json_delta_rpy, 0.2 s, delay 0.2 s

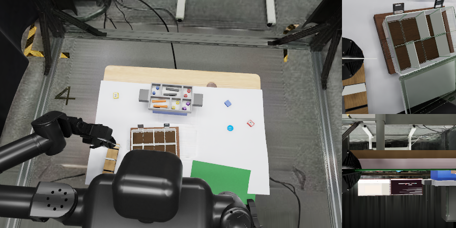R 51 -407 2, 99 13 0, 0 0 100, 3. L 257 203 83, -9 -46 -88, -98 21 -1, 0. Camera 11 -47 1252, 32 0 -95, 5 -100 1

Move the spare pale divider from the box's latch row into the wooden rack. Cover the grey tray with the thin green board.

{"right": {"position": {"x": -0.6, "y": 0.0, "z": 0.1}, "grip": 0.00}, "left": {"position": {"x": -1.2, "y": 0.0, "z": -0.3}, "rotation": {"roll": 0.2, "pitch": 0.0, "yaw": 0.4}}}
